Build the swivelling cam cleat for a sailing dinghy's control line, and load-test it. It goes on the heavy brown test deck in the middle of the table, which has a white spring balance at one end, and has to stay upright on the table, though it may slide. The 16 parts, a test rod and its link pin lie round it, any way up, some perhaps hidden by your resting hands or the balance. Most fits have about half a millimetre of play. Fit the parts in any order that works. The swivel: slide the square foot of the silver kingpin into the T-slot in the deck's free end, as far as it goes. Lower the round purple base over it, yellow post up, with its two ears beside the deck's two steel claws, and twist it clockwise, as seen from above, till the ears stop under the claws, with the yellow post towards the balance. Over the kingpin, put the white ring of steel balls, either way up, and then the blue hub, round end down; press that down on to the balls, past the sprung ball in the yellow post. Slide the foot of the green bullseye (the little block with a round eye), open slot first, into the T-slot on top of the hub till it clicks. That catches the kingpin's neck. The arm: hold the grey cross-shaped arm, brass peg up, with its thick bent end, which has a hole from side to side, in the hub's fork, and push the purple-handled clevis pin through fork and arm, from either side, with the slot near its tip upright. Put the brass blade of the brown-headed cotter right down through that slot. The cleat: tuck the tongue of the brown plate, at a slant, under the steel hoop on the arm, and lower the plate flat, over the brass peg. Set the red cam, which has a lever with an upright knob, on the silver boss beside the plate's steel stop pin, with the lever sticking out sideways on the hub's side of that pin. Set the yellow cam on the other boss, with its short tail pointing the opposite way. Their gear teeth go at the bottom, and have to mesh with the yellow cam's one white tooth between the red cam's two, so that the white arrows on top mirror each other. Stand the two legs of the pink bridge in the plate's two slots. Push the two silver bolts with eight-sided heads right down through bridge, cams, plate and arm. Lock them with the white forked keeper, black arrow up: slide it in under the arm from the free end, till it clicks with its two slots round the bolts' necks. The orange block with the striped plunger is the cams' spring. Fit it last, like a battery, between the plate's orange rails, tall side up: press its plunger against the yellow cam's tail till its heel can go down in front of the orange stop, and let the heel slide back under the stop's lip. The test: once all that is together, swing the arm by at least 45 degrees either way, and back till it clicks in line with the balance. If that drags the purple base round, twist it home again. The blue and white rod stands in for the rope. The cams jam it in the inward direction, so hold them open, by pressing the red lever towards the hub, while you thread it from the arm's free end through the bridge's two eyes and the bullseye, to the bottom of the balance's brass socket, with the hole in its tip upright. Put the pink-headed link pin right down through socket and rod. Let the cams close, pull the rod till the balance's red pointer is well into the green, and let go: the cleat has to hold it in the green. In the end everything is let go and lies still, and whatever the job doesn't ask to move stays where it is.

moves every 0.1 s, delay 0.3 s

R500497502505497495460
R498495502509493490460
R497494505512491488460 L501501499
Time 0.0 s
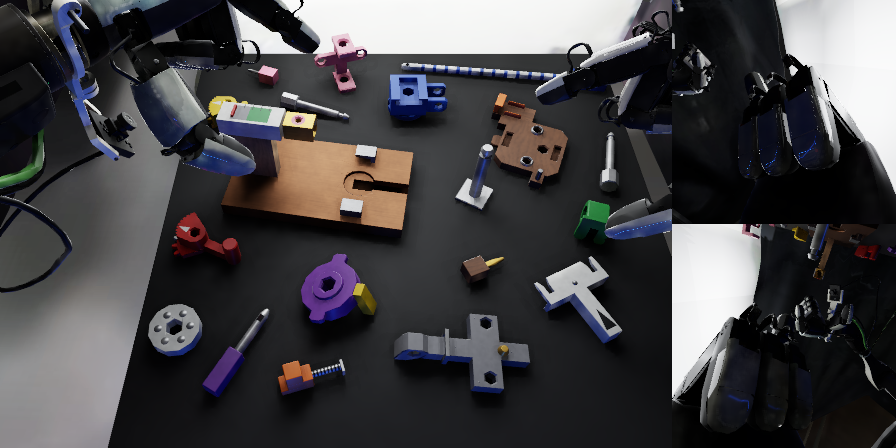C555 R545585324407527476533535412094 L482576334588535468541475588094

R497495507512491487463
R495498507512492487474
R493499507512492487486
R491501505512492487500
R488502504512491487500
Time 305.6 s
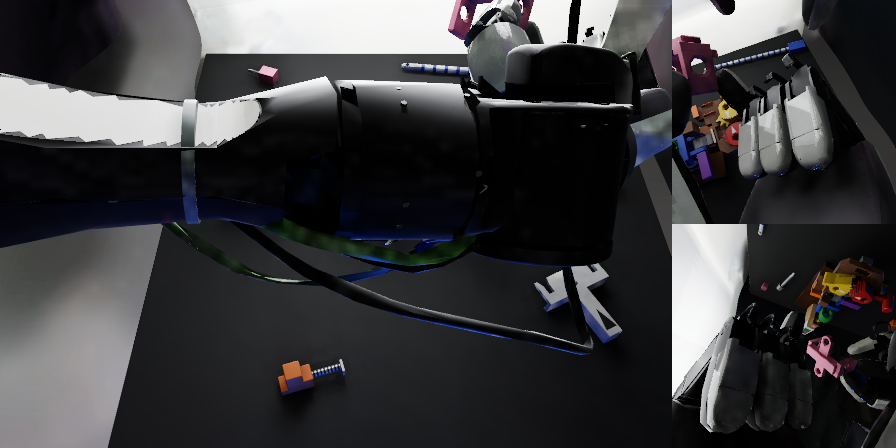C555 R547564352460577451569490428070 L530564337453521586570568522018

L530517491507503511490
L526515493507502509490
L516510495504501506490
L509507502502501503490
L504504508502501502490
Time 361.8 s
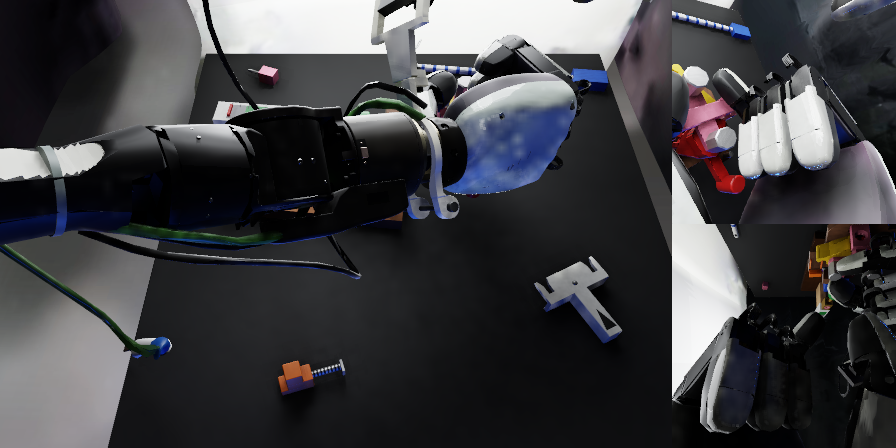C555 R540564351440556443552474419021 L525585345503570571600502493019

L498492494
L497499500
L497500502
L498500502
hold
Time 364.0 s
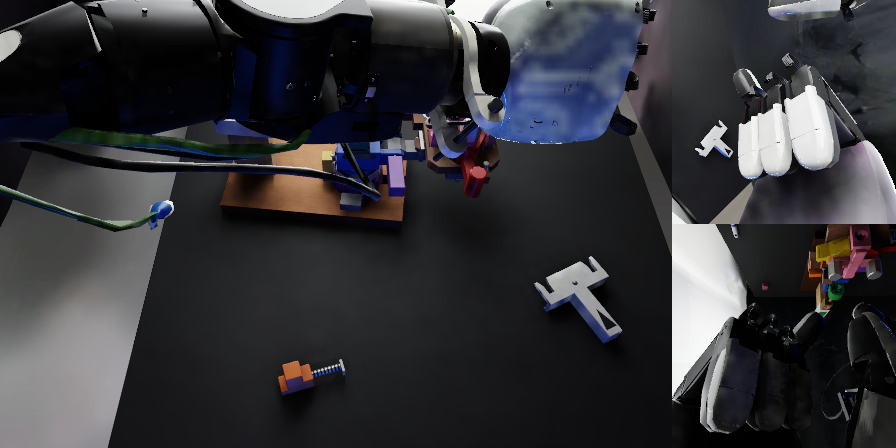C555 R540564351440556443552474419021 L529574336509592539599494490069

L497506504497498503500
L498507503498499502500
L498507502498499502500
L498507501497499502500
L498507501498499502500
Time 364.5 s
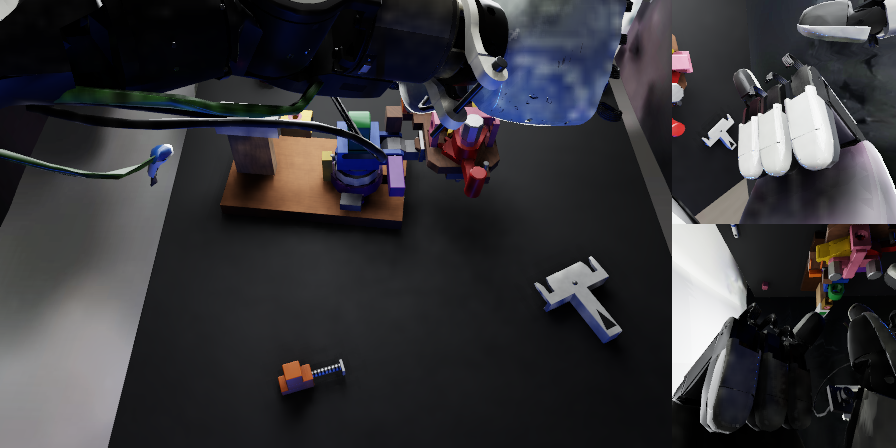C555 R540564351440556443552474419021 L526576337502595531600499496069

L499507501498499502500
L499505501
L501503500
L501502499
L502502498
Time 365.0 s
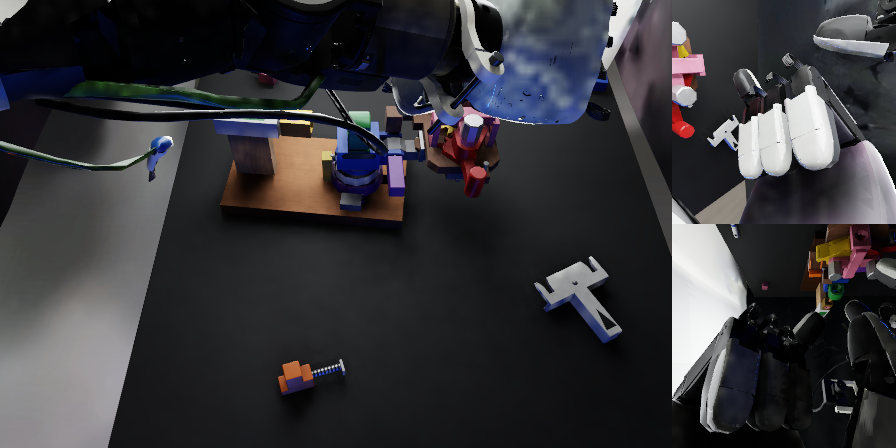C555 R540564351440556443552474419021 L525578338499596527600501499069

L501502498
L501502499
L501502499
hold
hold
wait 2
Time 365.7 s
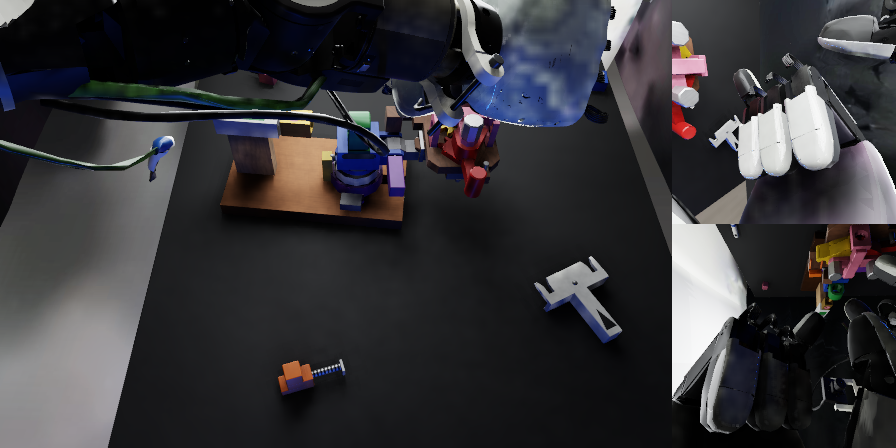C555 R540564351440556443552474419021 L525579338499596527600502499069

L500508502
L500515504
L499519504
L499515503
L500512503
L500510503
L500509502
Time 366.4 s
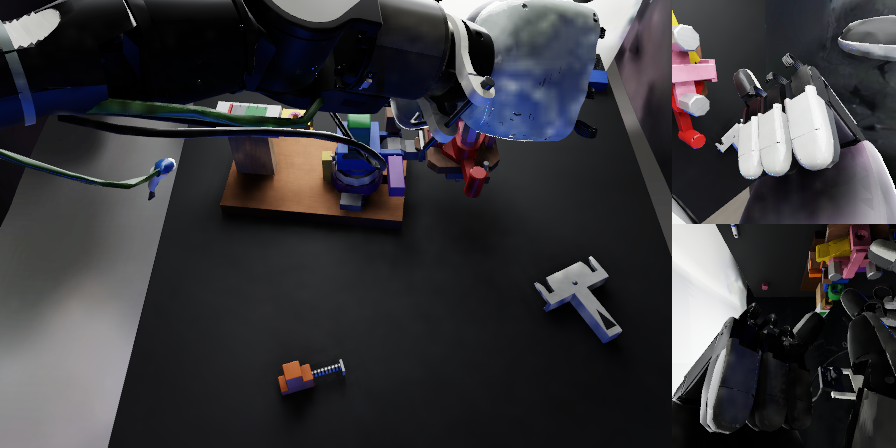C555 R540564351440556443552474419021 L525584339499596527600502498069

L500508502
L500507502
L500507502
L500506501
L500504501499499500460
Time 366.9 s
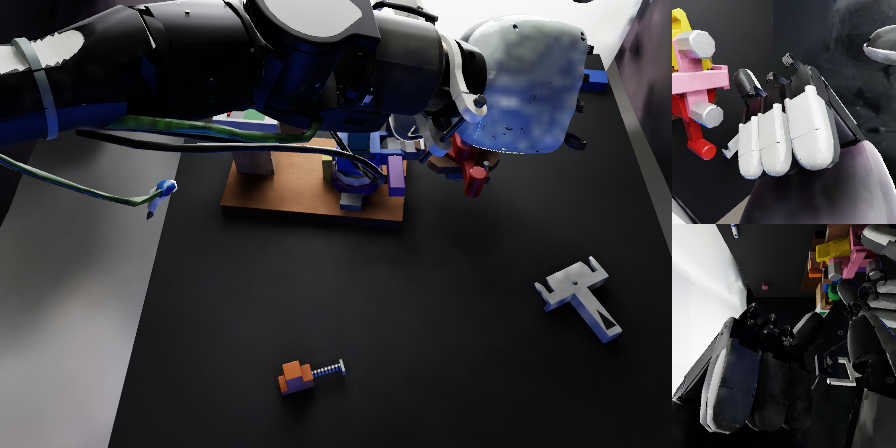C555 R540564351440556443552474419021 L525588341499596527600502498069

L500501500500499500460
L500500500500500500460
L500499500500500500460
L500499501500500500460
L500499500500500500460
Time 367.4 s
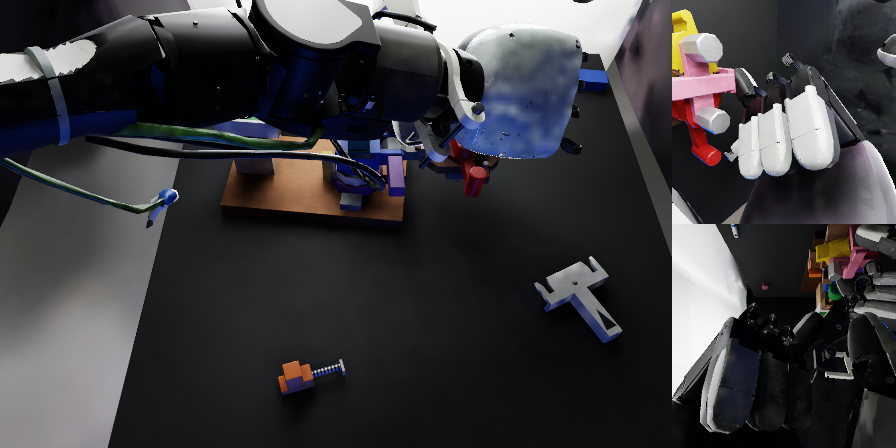C555 R540564351440556443552474419021 L525590341498596526600502499057

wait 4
L499500495500507500490
L498500489500514500490
L499501489499510499490
L497501492499508500490
L498500491499510500490
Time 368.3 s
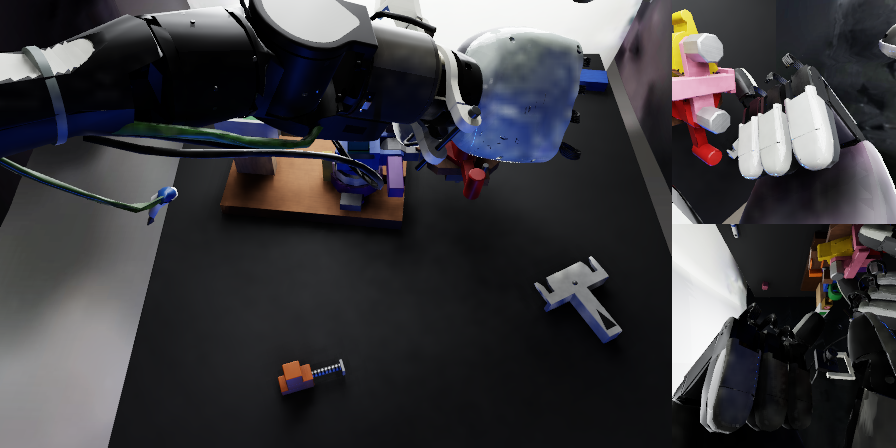C555 R540564351440556443552474419021 L525590339500596527599503489057

L498500490499511500490
L498500493499507499490
L498500494499507499490
L498499493499508500490
L498499492499509500490
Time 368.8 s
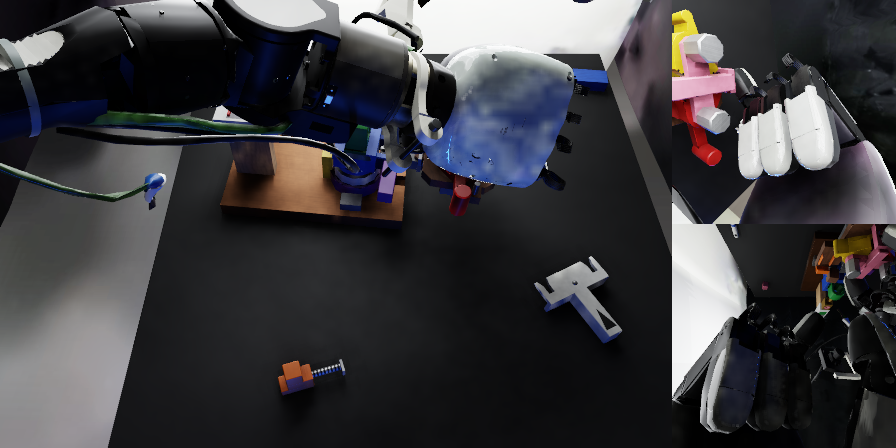C555 R540564351440556443552474419021 L524590335504596527597502475057

L498499492499509500490
L499500495499505500490
L499500498
hold
hold
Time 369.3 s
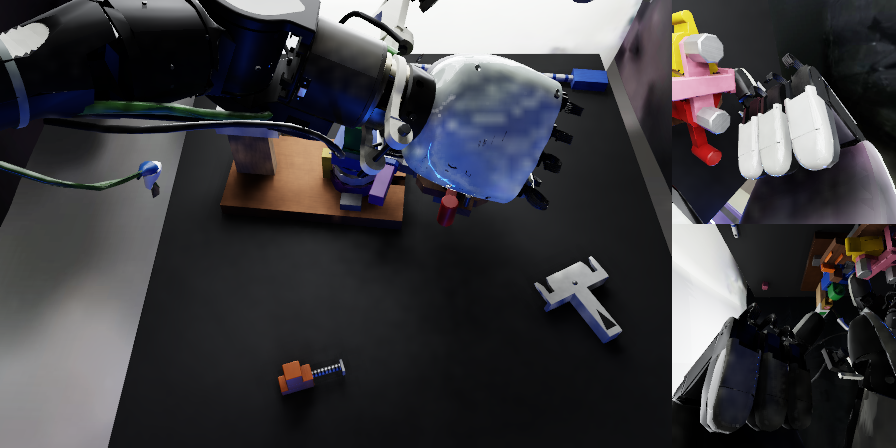C555 R540564351440556443552474419021 L523590332507596526593502464057

L500500499500501500517
L500500499500501500517
L500500499500500500514
L500500500500500500509
L500500501500500500507
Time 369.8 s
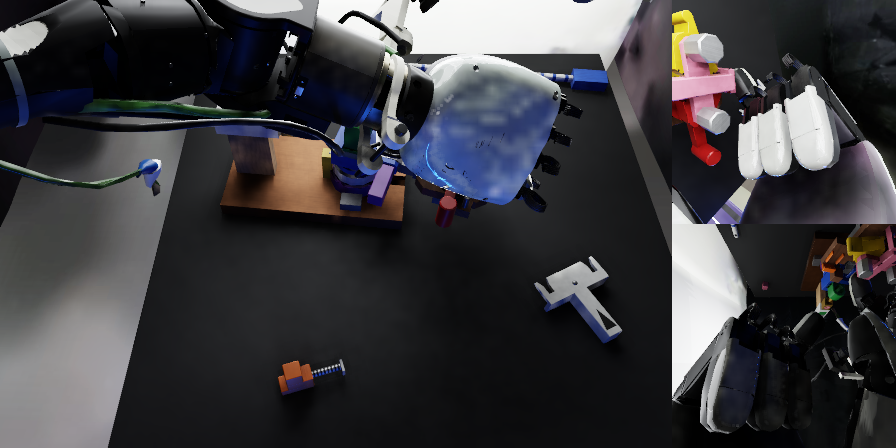C555 R540564351440556443552474419021 L523590332508596525593502463059

L499500501500500500505
L500500500500500500505
hold
hold
L501496498
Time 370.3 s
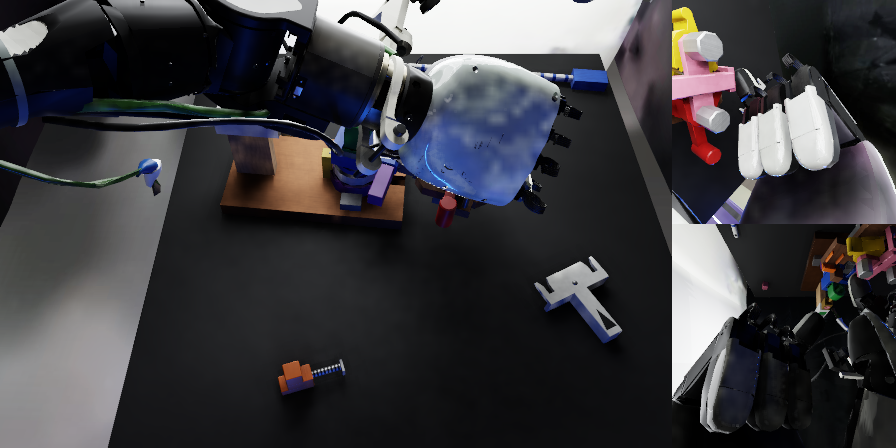C555 R540564351440556443552474419021 L523590332508597525593502463064

L502492496
L500480495
L499469493
L499475496
L499488499
L498498500
hold
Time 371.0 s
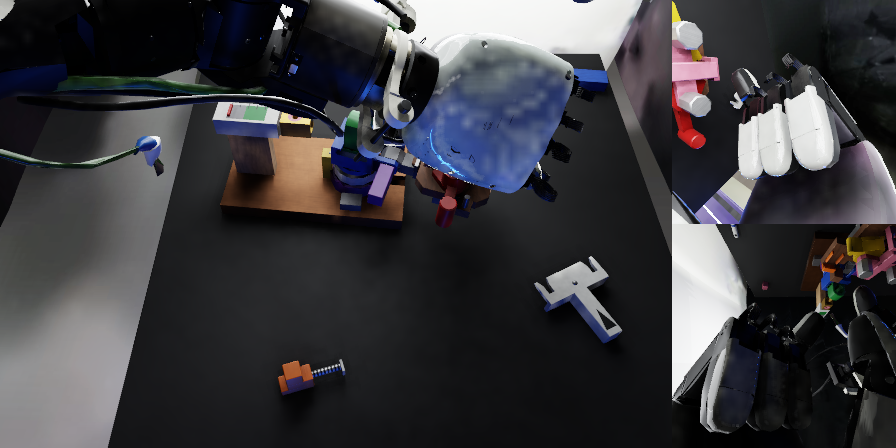C555 R540564351440556443552474419021 L523583330507597524593502463064

hold
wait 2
L502491500500499499464
L505481499500498499464
L513477499502497498474
L520476500503497496490
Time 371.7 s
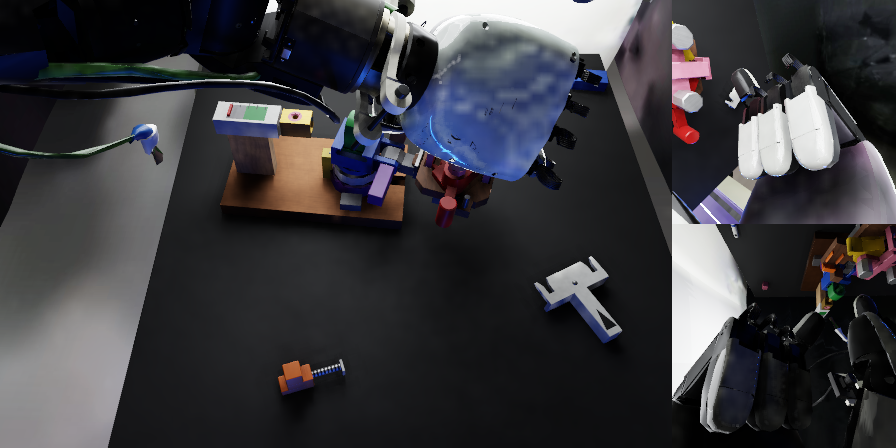C555 R540564351440556443552474419021 L523581330507597525593502463062

L530487498503494495500
L539495496503492494500
L540499493502493494500
L539506488500493495500
L540510488500490495500
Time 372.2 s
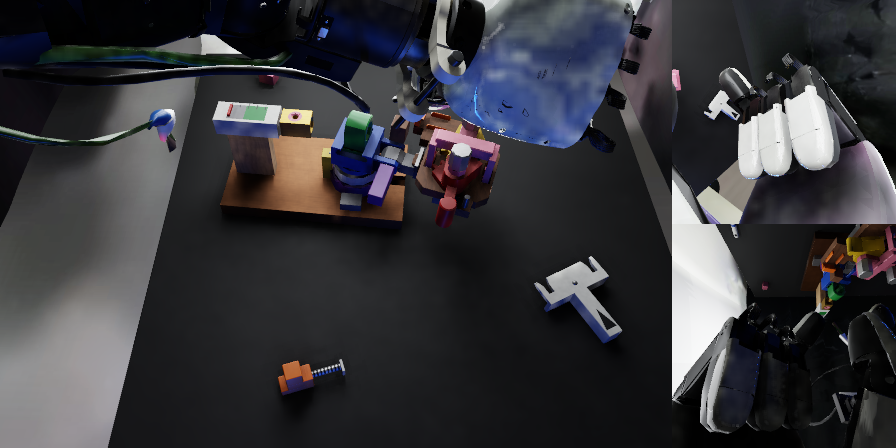C555 R540564351440556443552474419021 L531573332510595530597498475033

L536510488500491495500
L536513482499490496500
L534517479498487496500
L527513482500491497500
L524516475498491498500
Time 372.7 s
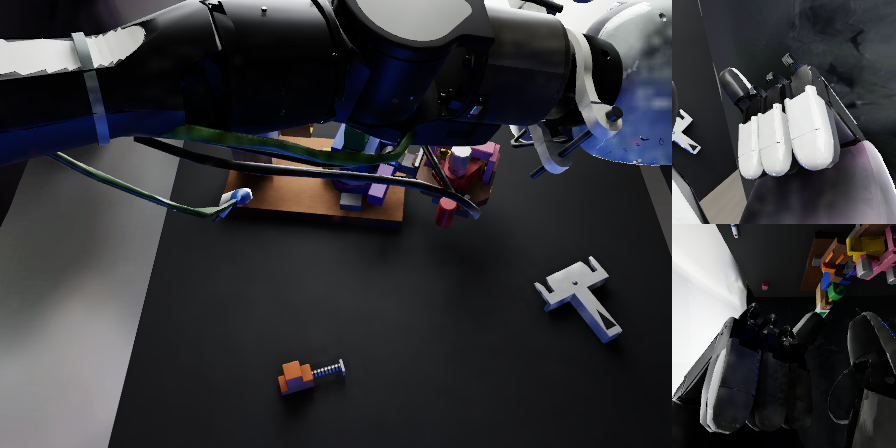C555 R540564351440556443552474419021 L545576329512594532599491489033

L522520473497487499500
L516517478497490500500
L515517471497491500500
L511519468497488501500
L507517474497490501500
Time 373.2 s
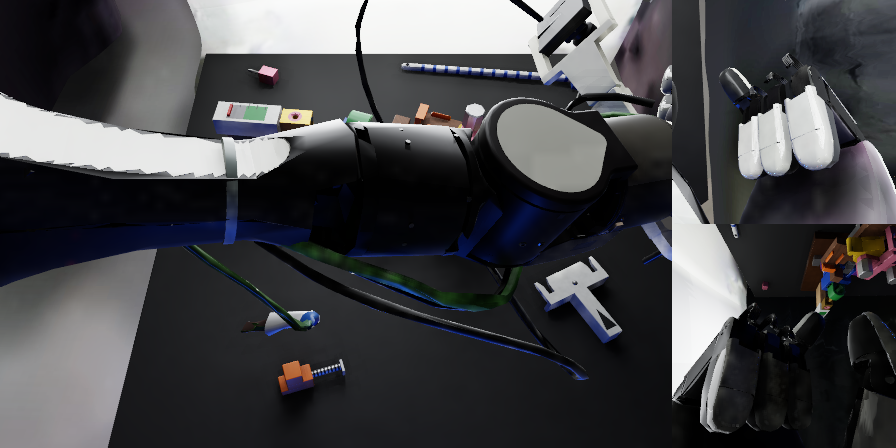C555 R540564351440556443552474419021 L554584321507594533599489511033

L506518469496492502500
L502516471497491503500
L500516472497491504500
L503512478497496502500
L502509482498497501500
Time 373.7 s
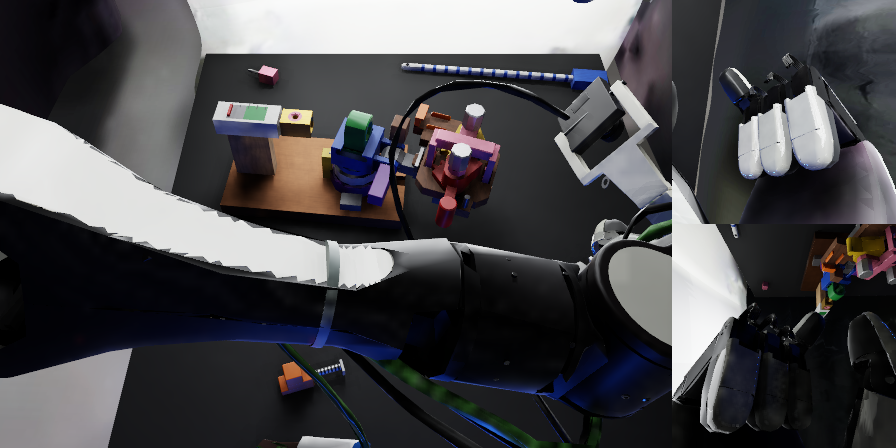C555 R540564351440556443552474419021 L555592311499595530595492529033

L499508486499496502500
L498509488499496502500
L500508488498498501500
L500507490499499501500
L500505491499498501500
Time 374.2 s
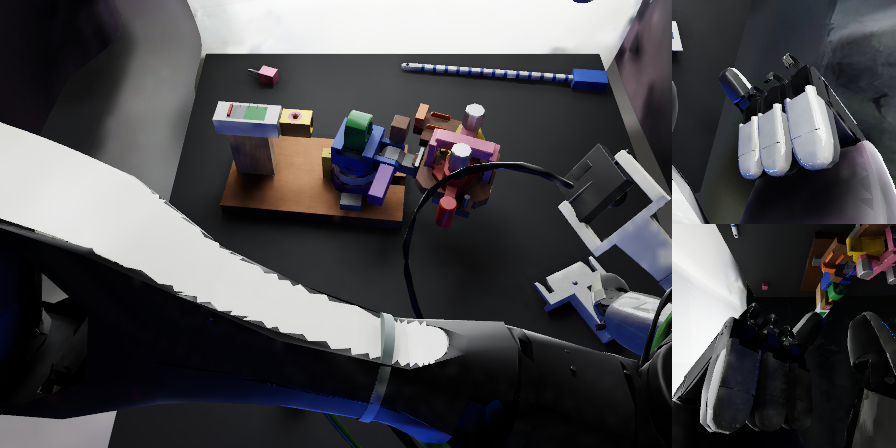C555 R540564351440556443552474419021 L554597303492596527592497539033

L500505491
L501505491499499501500
L500505492499499501500
L501503494
L501502497
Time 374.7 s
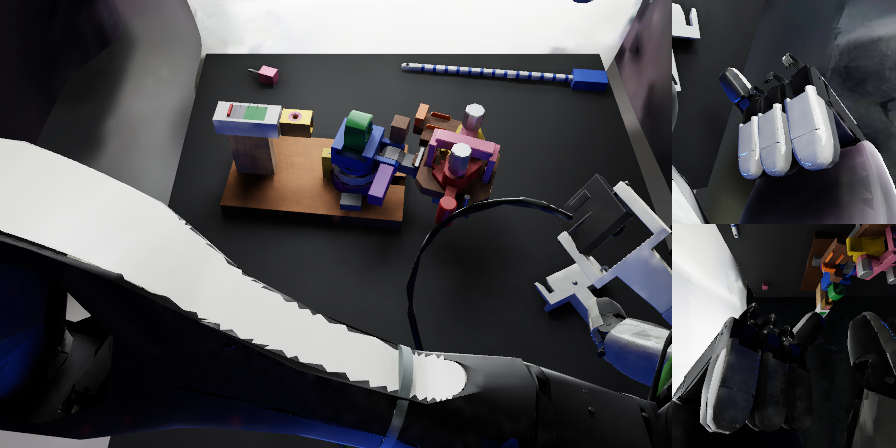C555 R540564351440556443552474419021 L553600300489596525591499542033

L501501498
L501500498
L502500499
L502500499
hold
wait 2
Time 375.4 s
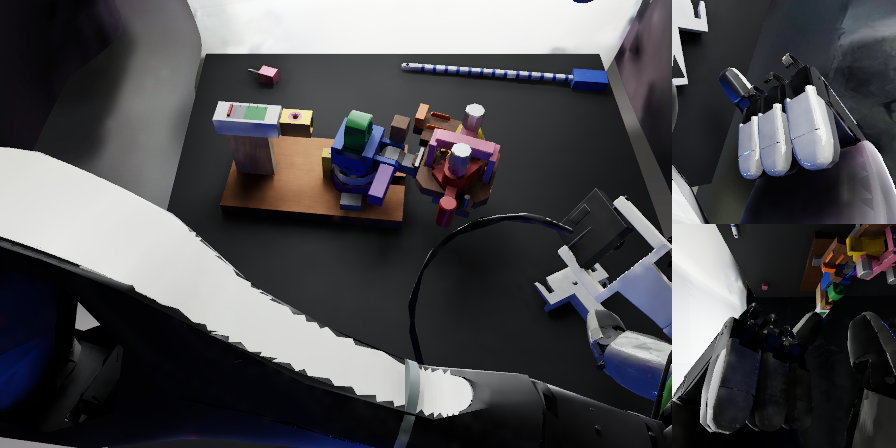C555 R540564351440556443552474419021 L553601298489596524590500543033

hold
L499509503
L497516505
L496519505
L495515505
L497511505
L498509504
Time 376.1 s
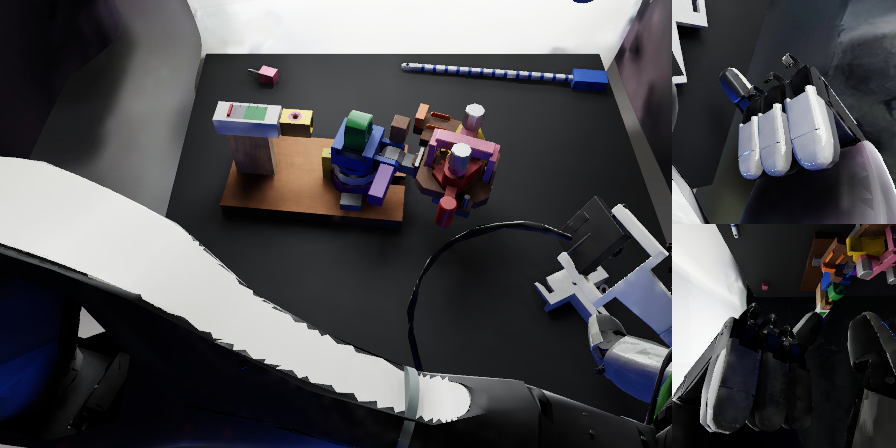C555 R540564351440556443552474419021 L553605298490597524591499542033

L498510503
L499507502
L499507502
L499507502
L499507501
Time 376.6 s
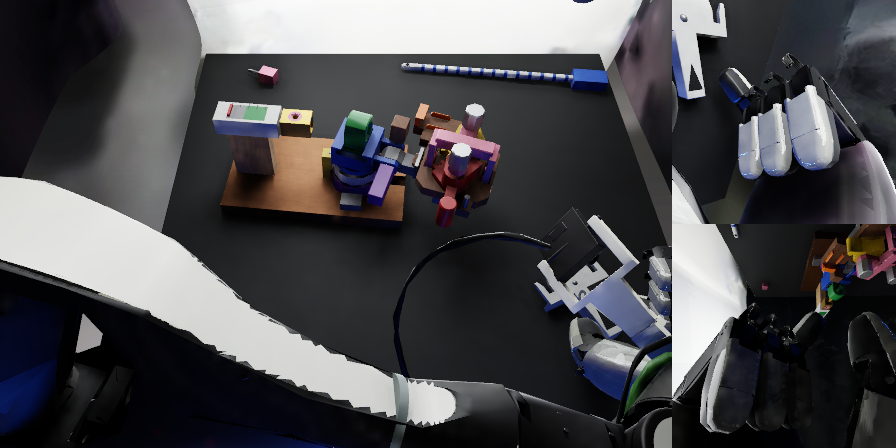C555 R540564351440556443552474419021 L552608300489596524591500542033

L499505501500500501487
L500503500500500501487
L500503500500500500490
L500503500
L499503500500500500480
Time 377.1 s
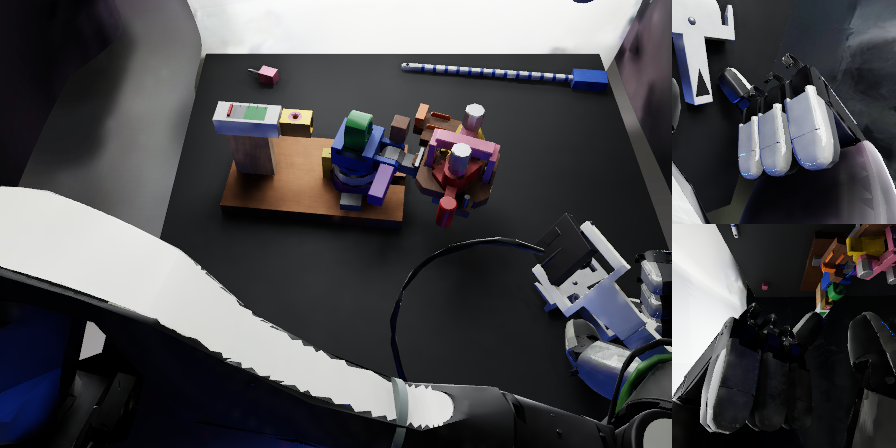C555 R540564351440556443552474419021 L552611300489596524591500542024

L499502500500500500480
L499501500500500500489
L499501500500500500491
L499501500500500500491
L499501500500500501491
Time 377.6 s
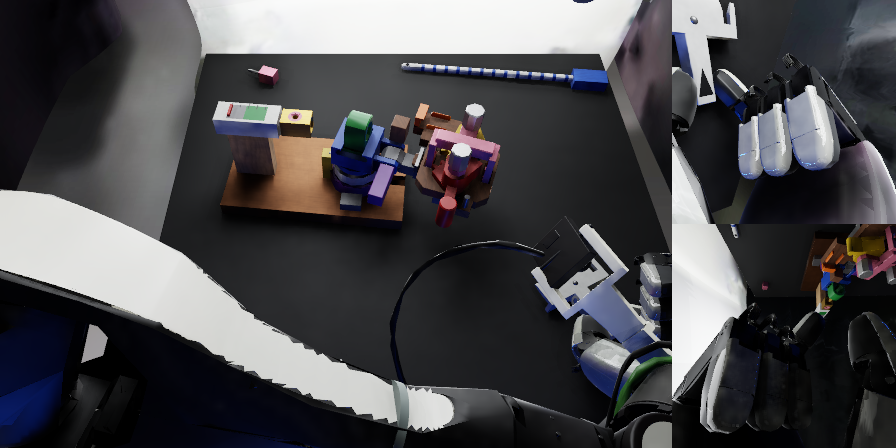C555 R540564351440556443552474419021 L552611300489596524591500542012

hold
hold
hold
hold
L500494500
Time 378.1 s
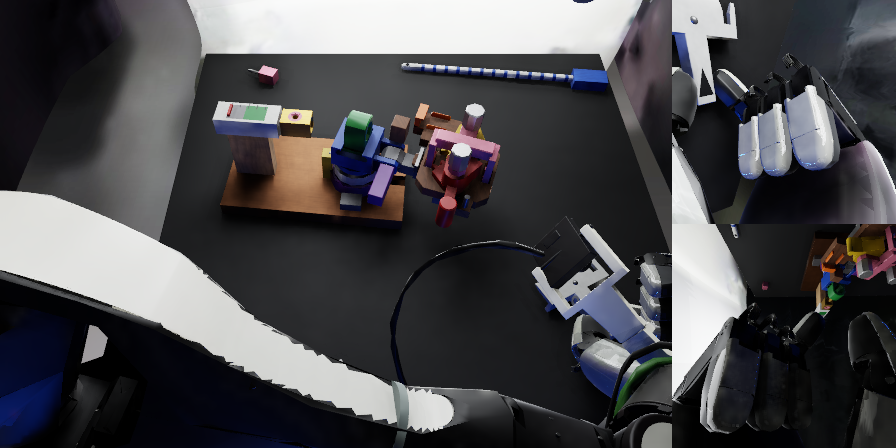C555 R540564351440556443552474419021 L552611300489596525591500542012

L501489500
L501477500
L501468501
L502473503
L501486503
L499496502
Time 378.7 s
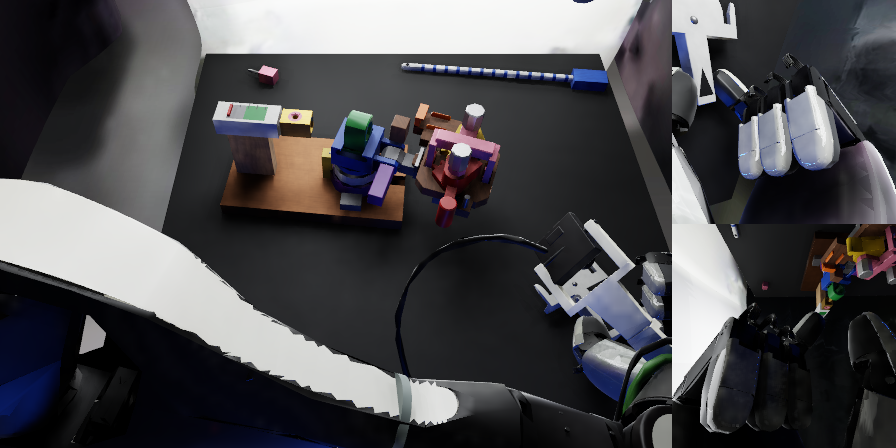C555 R540564351440556443552474419021 L552607299487597522591502542012

L499499501
L499498501
hold
hold
hold
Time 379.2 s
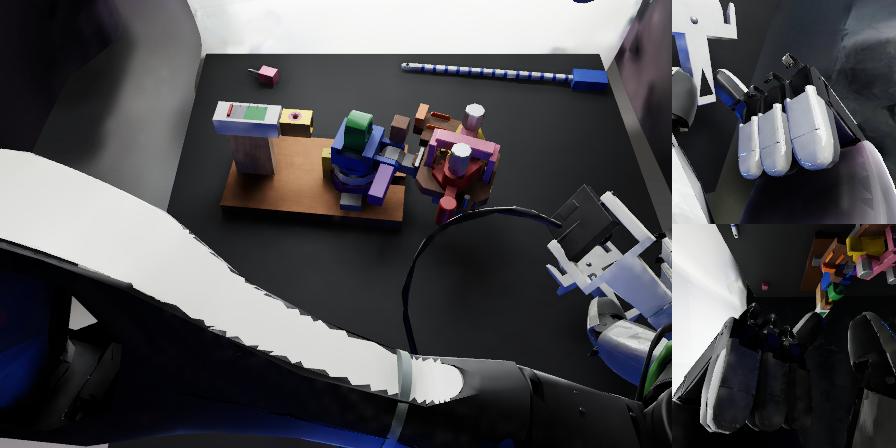C555 R540564351440556443552474419021 L552603300488596523590501543012

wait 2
L499498507500493499491
L498497514501485499491
L499498518501482500491
L501498520501482500491
L501500521501482500491
L500501522501481500491
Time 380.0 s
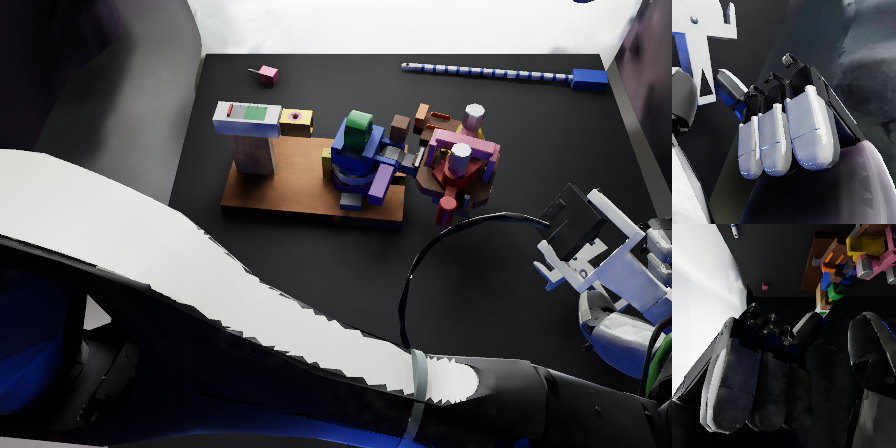C555 R540564351440556443552474419021 L550603303486596523585500553012

L500502522501481500491
L500502521501482500491
L502501513501489500491
L501501511501490500491
L500502511500490499491
